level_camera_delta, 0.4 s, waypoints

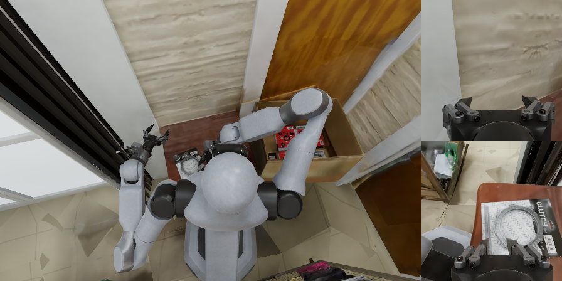R -73 1105 405, -50 85 -16, -32 -1 95, 32. L -278 1010 597, 29 29 91, 96 -3 -29, 90. Camera 1165, -2 89 45, 100 2 0

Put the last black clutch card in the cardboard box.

R460546487500500501501
